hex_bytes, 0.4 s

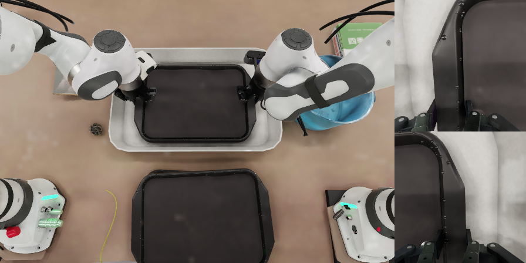R 190 835 363, -10 100 0, 100 10 0, 36. L -206 838 361, 0 100 0, 100 0 0, 40. Camera 860, 0 96 28, 100 0 0

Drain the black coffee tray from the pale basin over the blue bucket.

7FE7D86C7800800800FFE8017F56C0800800800FFF
